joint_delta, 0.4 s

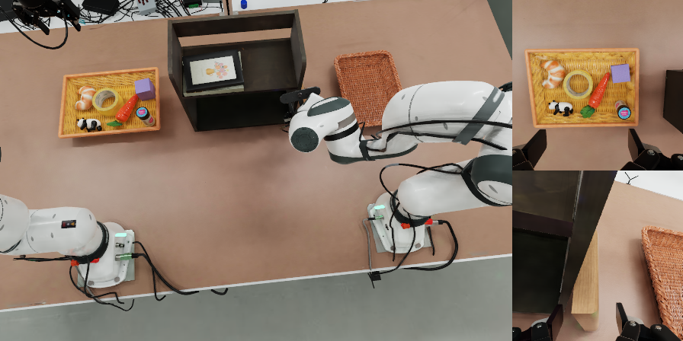R joints 8 -9 44 -150 -64 141 100, 371 -231 157, 65 -21 -73, 0 -96 28, 63. L joints -1 1 -4 -96 -1 97 -3, 564 481 412, -1 -3 -100, -2 -100 3, 89. Camera -145 -13 1113, 30 -2 -95, -11 -99 -1

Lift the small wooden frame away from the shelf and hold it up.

R491520500511483497508499
